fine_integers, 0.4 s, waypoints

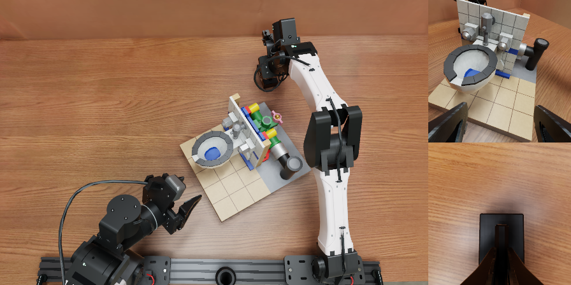R 599 -145 51, 45 11 -89, 23 -97 0, 12. L 172 91 202, 60 -69 -40, -71 -69 14, 59. Camera 25 33 888, 36 0 -93, 0 -100 0
59887,-14502,5144,-29789,-3480,-7283,1201,17201,9126,20182,21241,-7860,12938,5931

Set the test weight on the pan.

60687,-14505,7344,-29524,-3487,-8137,0,17157,9199,20088,21237,-7865,12935,6017
